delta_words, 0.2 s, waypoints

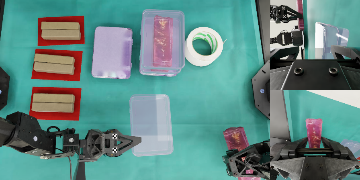R 303 614 -45, 1 100 2, -97 2 -25, 54. L 9 598 -11, 94 33 3, -33 94 -3, 64. Camera 680, 3 98 21, 100 -3 0

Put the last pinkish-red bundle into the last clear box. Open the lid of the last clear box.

R right 2 up 32 near 5 tipnear 1 tipleft 1 close 14 L right 1 up 9 tipaway 1 tipright 4 open 1
